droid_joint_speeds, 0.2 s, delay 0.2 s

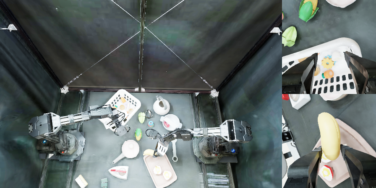R joints -6 -6 42 47 33 -12, -57 -99 100, -36 48 -80, 76 -34 -55, 31. L joints 21 -4 18 -6 65 78, 114 121 155, -2 -20 -98, -55 82 -15, 48. Camera -219 15 1247, 45 -2 -89, 1 -100 3

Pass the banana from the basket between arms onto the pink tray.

[0.13, 0.02, 0.08, -0.30, -0.04, -0.05, 0.61, 0.36, 0.34, -0.25, -0.01, 0.37, 0.52, 0.22]
